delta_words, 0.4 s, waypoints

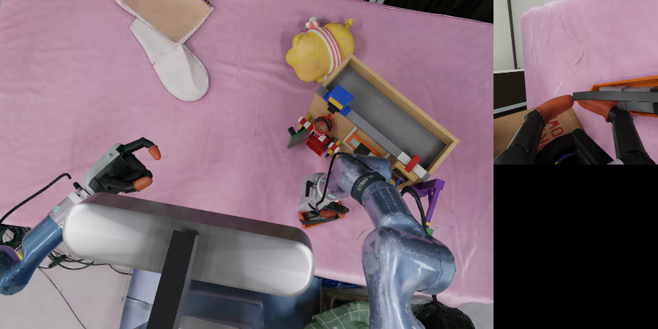R 213 1047 79, 76 61 -20, -62 78 3, 4, tips 28 109 104, 23 114 135, 4 69 73, -14 77 67, -32 79 67. L -170 800 143, 90 -42 -9, 23 30 93, 37, tips -17 91 121, -3 124 150, 7 71 81, 25 77 72, 45 80 77. Camera 1111, 0 98 18, 100 0 0

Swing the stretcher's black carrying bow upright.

R left 3 down 1 near 2 tipaway 0 open 16t500500500l500500500 L right 0 tipaway 0 open 3t500501498i500500500r500500500
